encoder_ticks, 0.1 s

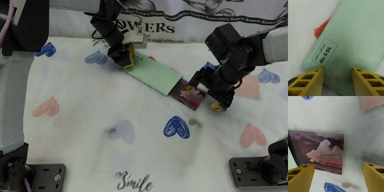R joints 25 84 39 -33 -8 62, 223 -180 29, 13 21 -97, -58 -78 -25, 74. L joints -24 133 100 -47 28 70, 403 45 22, -5 -49 -87, -99 12 -1, 42. Camera -97 21 520, 56 -3 -83, -4 -100 1
2333,3004,2488,1678,1958,2756,74,1776,3564,3185,1514,2365,2850,42

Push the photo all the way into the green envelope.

2335,3007,2487,1689,1966,2767,75,1774,3572,3179,1511,2348,2846,42
